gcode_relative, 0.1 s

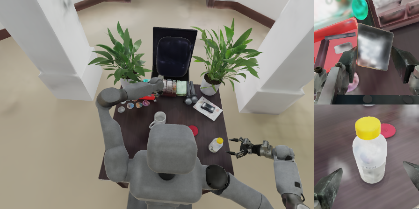R 262 -413 138, 28 77 -57, 94 -34 0, 88. L 677 90 101, 44 0 -90, -28 -95 -14, 47. Camera -155 40 1245, 53 3 -85, 8 -100 1

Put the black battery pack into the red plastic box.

T1 G91 G1 X0.0 Y0.0 Z0.0 A0.0 B0.0 C0.0 S87.9
T2 G91 G1 X4.9 Y16.2 Z1.0 A0.6 B0.5 C4.0 S33.3
